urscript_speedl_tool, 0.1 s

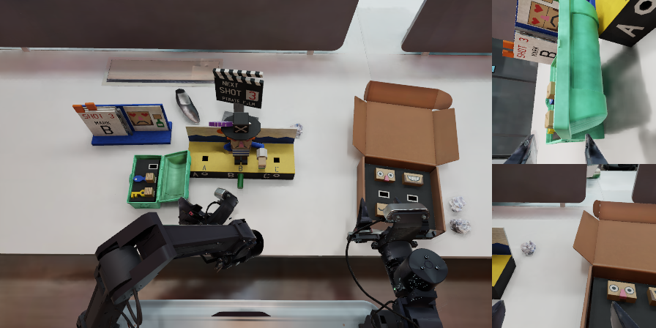R 296 680 256, -3 21 98, 100 2 3, 71. L -139 790 295, -59 25 76, 41 91 2, 28. Camera 876, 1 89 46, 100 -1 0

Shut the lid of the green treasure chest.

speedl(in_tool([0.000, 0.000, 0.000, 0.00, 0.00, 0.00]), a=5) # right
rq_move(46) # right
speedl(in_tool([-0.005, -0.003, 0.020, -0.01, -0.03, 0.00]), a=5) # left
rq_move(177) # left
